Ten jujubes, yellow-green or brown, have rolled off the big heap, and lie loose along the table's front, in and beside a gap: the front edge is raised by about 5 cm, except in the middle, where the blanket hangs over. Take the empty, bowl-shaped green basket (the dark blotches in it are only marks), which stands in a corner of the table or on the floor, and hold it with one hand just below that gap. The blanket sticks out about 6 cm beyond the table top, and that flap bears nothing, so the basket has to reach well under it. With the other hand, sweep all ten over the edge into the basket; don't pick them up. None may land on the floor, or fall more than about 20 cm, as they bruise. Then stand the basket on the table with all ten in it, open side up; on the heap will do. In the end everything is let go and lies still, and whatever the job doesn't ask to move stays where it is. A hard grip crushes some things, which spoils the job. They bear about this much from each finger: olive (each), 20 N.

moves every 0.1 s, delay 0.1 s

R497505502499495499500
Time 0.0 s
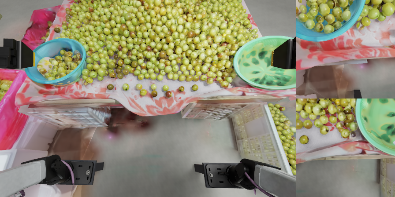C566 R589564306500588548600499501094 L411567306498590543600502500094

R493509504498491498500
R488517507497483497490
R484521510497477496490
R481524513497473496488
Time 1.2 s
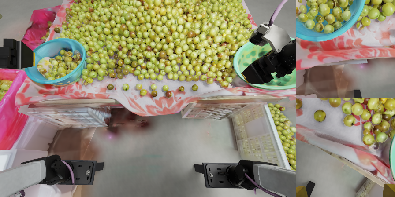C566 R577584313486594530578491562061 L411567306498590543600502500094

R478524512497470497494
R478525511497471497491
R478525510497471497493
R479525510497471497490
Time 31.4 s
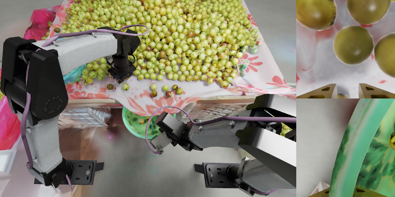C566 R519662281477594524437467570008 L469635335488599507576504565019

L502502503503501499500
L505497498
L507496494
L511495488
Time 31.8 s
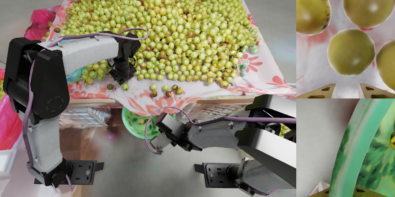C566 R519662280478595524436467570008 L469637334489599507576504564019

L514492485
L519490480
L522490475
L526492470
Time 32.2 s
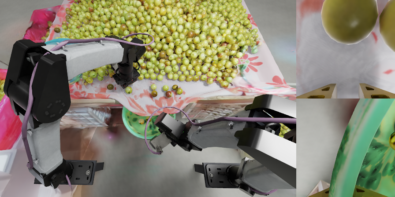C566 R519662280479595524436468570008 L475637328488599508577505563019

L528493468502500498500
L521494475502499498500
L522494474502499497500
L522495472502498498500
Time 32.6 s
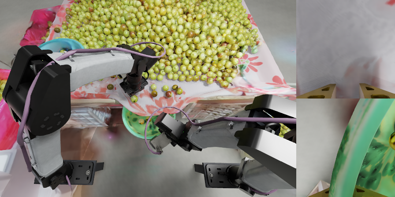C566 R519662281479595524436468570008 L482637319488599509578504562019

L519495475
L523495472
L523495470
L517495475
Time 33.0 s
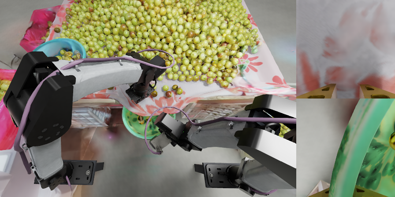C566 R519662280479595524436468570008 L489637312488599510578504562018

L506481484500494499500
L494466495500488499500
L487455501501485500500
L476456511503483500500
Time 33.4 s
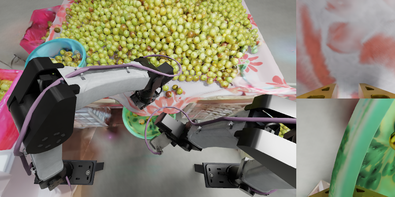C566 R519662280479595524436468570008 L492635307486599508574505567018

L464464517503482500500
L457475518503483502500
L453481519502483503500
L453483518503484503500
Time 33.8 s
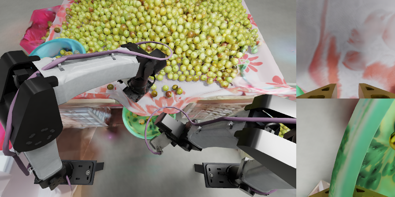C566 R519662280479595524436468570008 L483628313485599507562504579018

L456484516503485503500
L454483517504485503500
L454483517504485503500
L456484516503486504500
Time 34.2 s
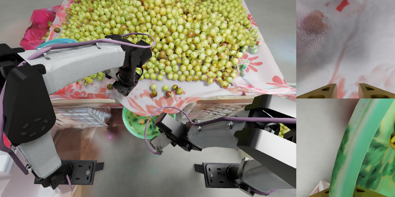C566 R519662280479595524436468570008 L473628318483598505550504587018

L454485516503485504500
L455485516503485504500
L458485516504486504500
L469485513504490503500
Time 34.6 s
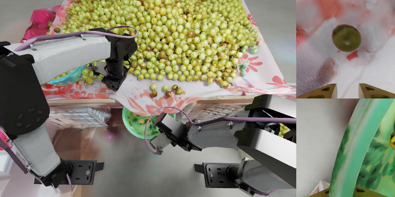C566 R519662280479595524436468570008 L459627324479598502534505594018

L474486511504492503500
L478488510503493503500
L477488510503493503500
L477490509502493503500
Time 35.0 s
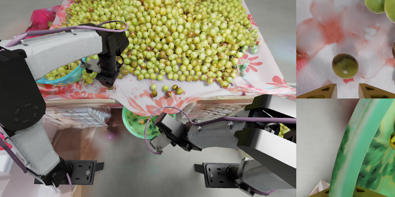C566 R519662280479595524436468570008 L455626327478598503528503596018

L479492507502494503500
L481494505501495503500
L483494505501495503500
L483494505501495503500
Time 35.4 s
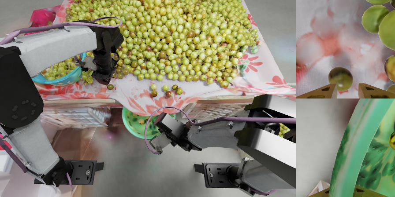C566 R519662280479595524436468570008 L451625329478597503522502597018

L483495505501496503500
L484497504500496503500
L487497503500497503500
L489497502500498503500
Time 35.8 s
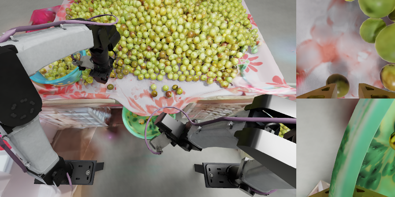C566 R519662280479595524436468570008 L448624331478597503519501598018

L491497501500499503500
L491497501500499503500
L491497501500499503500
L491497500499499503500
L492497500
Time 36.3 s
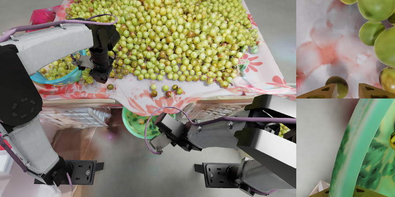C566 R519662280479595524436468570008 L448624331476597503518501598018

L494498500
L497499499
hold
hold
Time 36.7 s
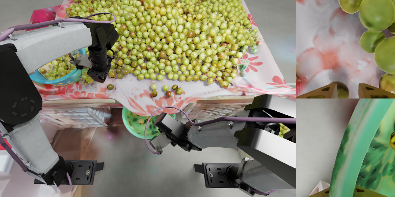C566 R519662280479595524436468570008 L446623331475597502518502598018

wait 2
L501511501
L501521501
L501530500
L501536500
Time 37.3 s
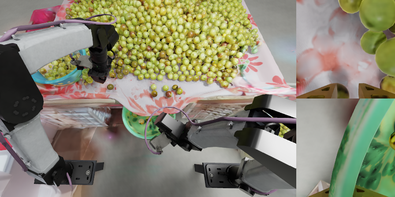C566 R519662280479595524436468570008 L446626331474597502518503598018

L501532502
L502526504503500499500
L505515504503501498500
L507508503503501498500
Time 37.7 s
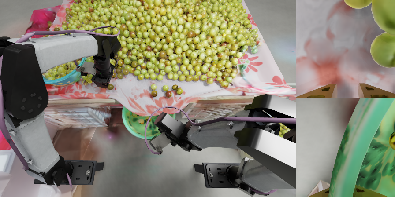C566 R519662280479595524436468570008 L445634330474596500518505598018

L512505502503502498500
L517505501503503498500
L523505500503504497500
L527505498502505497500
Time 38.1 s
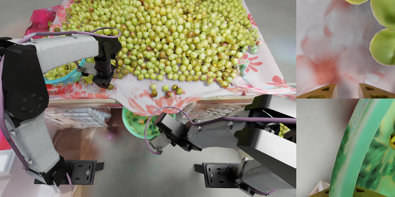C566 R519662280479595524436468570008 L447635330474597501519504598018

L532505495501505497500
L536505493500506496500
L543504490500506495500
L549502489500507495500
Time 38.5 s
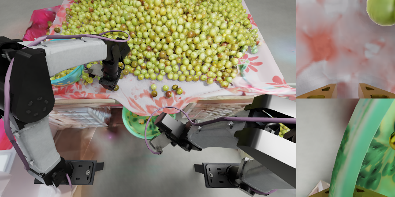C566 R519662280479595524436468570008 L456636328475597504526503596018

L539501491500505495500
L539501488499505495500
L538502484498505495500
L531502486498504496500
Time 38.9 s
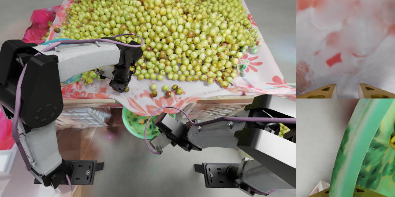C566 R519662280479595524436468570008 L467636326478597506532501595018

L536502482498505496500
L539502480498506496500
L533502483498505496500
L536502480497505496500
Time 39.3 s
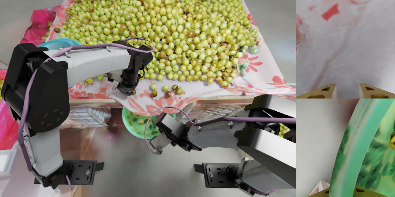C566 R519662280479595524436468570008 L476636322480598507539501592018

L537502478497505496500
L530502482497504496500
L533502477497505496500
L535502475497505496500
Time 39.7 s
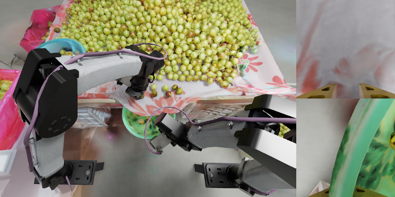C566 R519662280479595524436468570008 L487636316483598508545501589018

L529502479497504497500
L533502476497503497500
L533502474497501497500
L524488483497505499500
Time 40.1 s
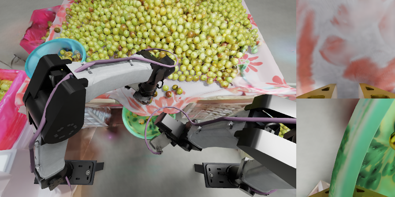C566 R519662280479595524436468570008 L494636312484598508549500587018

L515473492498510499500
L505463501498512500500
L497468515498514501500
L492476527499516503500
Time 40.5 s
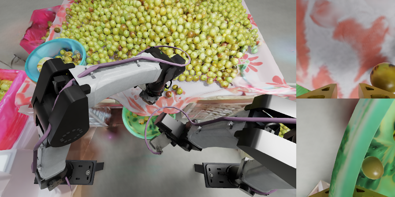C566 R519662280479595524436468570008 L501627311487599510557499582018

L490486533499517504500
R504500500 L488497536498518505500
R507500500 L489502536498519506500
R510500500 L492501535498519505500
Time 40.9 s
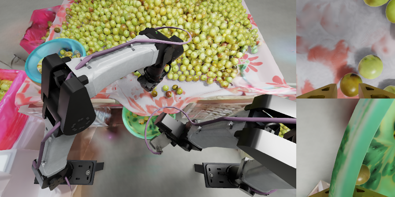C566 R519662280479595524436468570008 L500623323487598513566499575018

R518500500 L494510527498515503500
R525499501 L495519518497511501500
R528499501 L496529506495507500500
R526499501 L501535503495505497500
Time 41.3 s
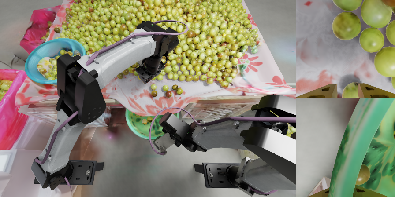C566 R525662280480595525436468570008 L497626333486598513574502567018

R519499500 L504534500496503496500
R514499500 L507532500497502496500
R507499499500497502492 L510519500499503496500
R503500499 L512508498500503496500
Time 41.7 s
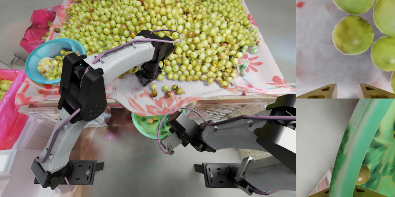C566 R531662281480595525436468570008 L496635333486599509576505565018

R501500498 L513503493500504496500
R501500498 L516501488500505497500
R502501498 L519499483500506497500
R503501498 L524494480501508496500
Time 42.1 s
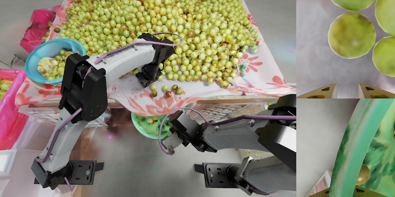C566 R531662281479594525435467569008 L497637332486599508576506564018

R503501498 L527491475501509496500
L529489470501510495500
L532491463500512495500
L533493459500513494500
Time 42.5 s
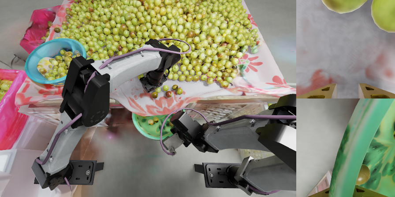C566 R532662280478595524435468569008 L502637323485598510582507557018

L528493467501510494500
L527493467501509494500
L527493464501507494500
L522493471500505495500
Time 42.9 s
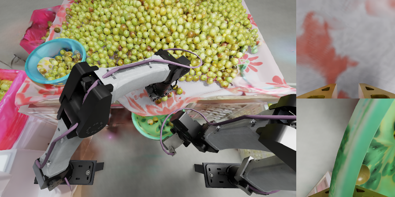C566 R532662280478594524435467569008 L508637314486598511587506549018

L521479482502509495500
L519464496504513494500
L516457503505514494500
L519460510508519494500
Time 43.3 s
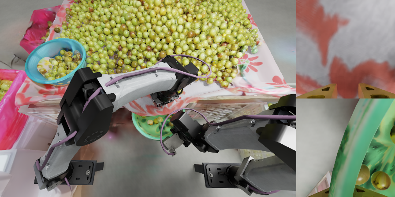C566 R532662280478595524435467569008 L513634310489599513591505541018

L521467512509523495500
L523474515510526496500
L527477518512527495500
L530481519513528495500
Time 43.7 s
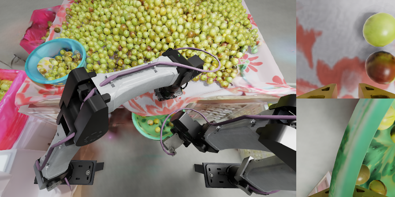C566 R532662280478595524435467569008 L517628314495598521598501522018

L531486519513529496500
L534487519513530495500
L536488521513530495500
L536492520513530495500
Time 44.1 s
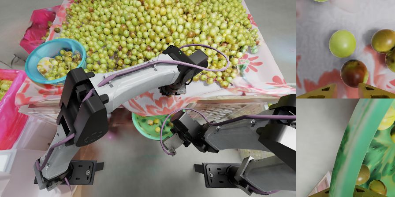C566 R532662280478595524435467569008 L523626319502596529600499496018

L536494521513529496500
L536496521512529496500
L537495522512530496500
L530495516510522495500
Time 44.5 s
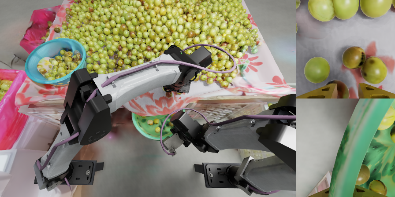C566 R532662280478595524435467569008 L529626323510593535596499473018

L529494514509521494500
L528493514509520494500
L528495514508519494500
L524496512506515494500
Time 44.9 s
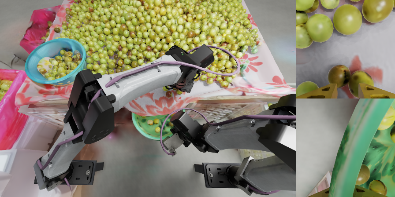C566 R532662280478595524435467569008 L534625326517591538589502455018

L522495512506513494500
L521493512506512493500
L522492512506512493500
L523492512506512492500
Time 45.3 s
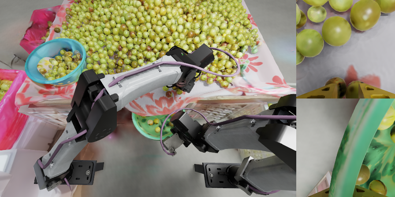C566 R532662280478595524435467569008 L537626328522590538583503445018

L523493512506512493500
L522493511505511493500
L519493510505508493500
L517493508504506493500
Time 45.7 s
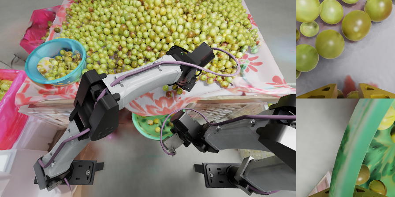C566 R532662280478595524435467569008 L539626330525589538579504438018

L515492506503504493500
L514493505503503493500
L514493505503503493500
L513493506503503493500
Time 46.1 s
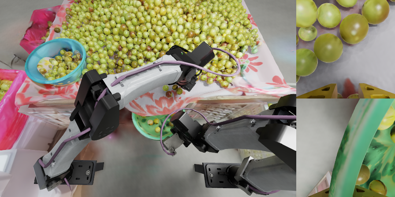C566 R532662280478595524435467569008 L540626330527588539578504437018

L511494505502502494500
L508496503501501496500
L505498502
L503499501
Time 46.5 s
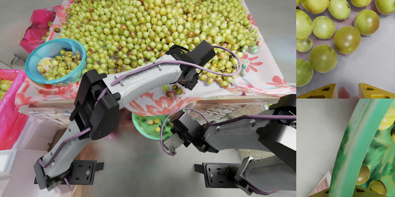C566 R532662280478595524435467569008 L542625331532586539577501436018

L502499501
hold
hold
hold
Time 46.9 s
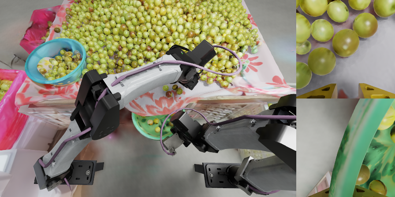C566 R532662280478595524435467569008 L543625331532586539577501436018

hold
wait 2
L496509501
L493518503498500502500
L493528502497500503500
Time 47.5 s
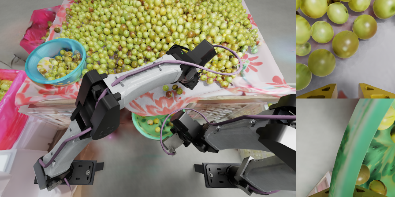C566 R532662280478595524435467569008 L543625332532586539577501436018

L494535501496500504500
L496535499496501504500
L497531497497501503500
L496516495498501502500
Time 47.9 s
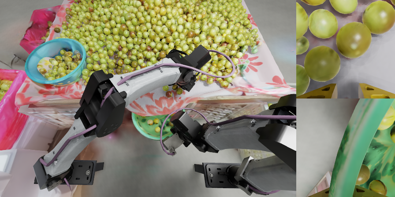C566 R532662280478595524435467569008 L542633333529588537577501436018

L495503494498501502500
L493497491497502502500
L490496488496502503500
L485495483494503505500
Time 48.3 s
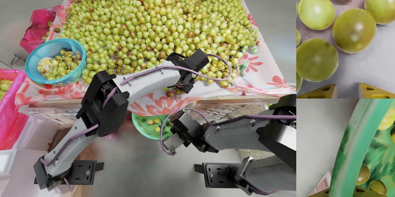C566 R532662280478595524435467569008 L541636332528589535577501436018

L481494479493503506500
L474494471490504509500
L469494466488504510500
L463495461486505513500
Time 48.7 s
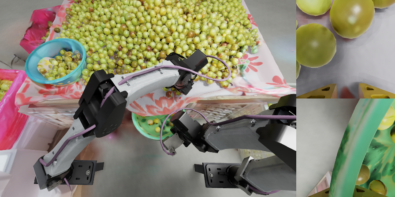C566 R532662280478595524435467569008 L538636329526591531575501434018

L459495457485506514500
L455493454484507516500
L453490452483507516500
L455491454486505513500
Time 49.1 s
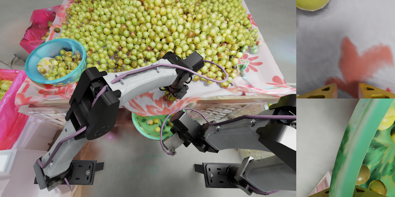C566 R532662280478595524435467569008 L528636319516597518571502430018

L458490458490504509500
L472472476497497503500
L487454494503491498500
L500453517508486494500
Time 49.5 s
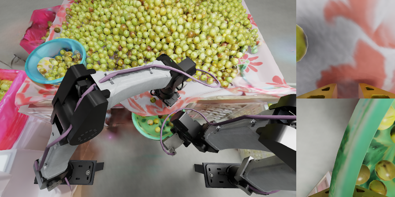C566 R532662280478595524435467569008 L519636311508599510571502429018

L504456531510482492500
L501466526509485494500
L499477530508484496500
L499487532508483497500
